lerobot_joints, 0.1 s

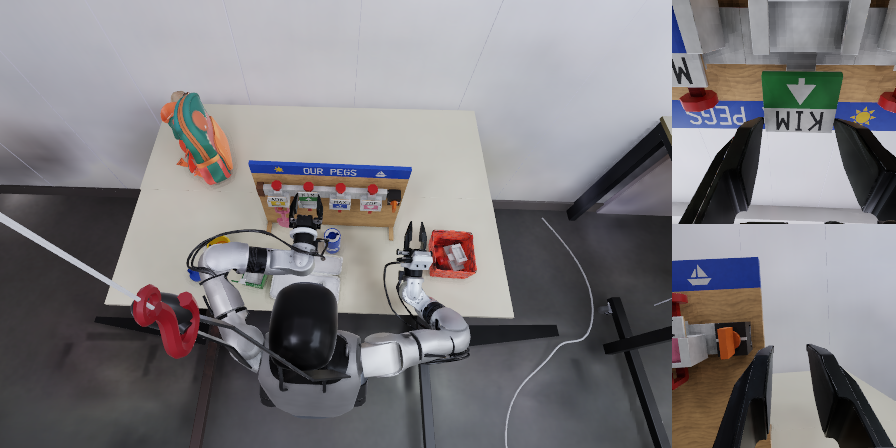R joints -36 -72 71 4 47 -69 -51, 339 -246 208, 89 -3 45, 0 -100 -5, 21. L joints -109 49 -98 -26 88 21 -85, 375 40 268, 100 -1 4, 1 100 0, 47. Camera -107 -45 1069, 46 1 -89, 4 -100 1
{"right_j1.pos": -36.4, "right_j2.pos": -71.9, "right_j3.pos": 70.8, "right_j4.pos": 3.8, "right_j5.pos": 47.5, "right_j6.pos": -69.4, "right_j7.pos": -51.1, "right_grip.pos": 26, "left_j1.pos": -109.0, "left_j2.pos": 49.5, "left_j3.pos": -98.4, "left_j4.pos": -25.9, "left_j5.pos": 88.3, "left_j6.pos": 21.5, "left_j7.pos": -84.9, "left_grip.pos": 58}

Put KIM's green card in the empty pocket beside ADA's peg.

{"right_j1.pos": -36.4, "right_j2.pos": -71.9, "right_j3.pos": 70.8, "right_j4.pos": 3.8, "right_j5.pos": 47.5, "right_j6.pos": -69.4, "right_j7.pos": -51.1, "right_grip.pos": 27, "left_j1.pos": -107.8, "left_j2.pos": 49.0, "left_j3.pos": -98.8, "left_j4.pos": -25.3, "left_j5.pos": 89.7, "left_j6.pos": 22.1, "left_j7.pos": -84.9, "left_grip.pos": 3}
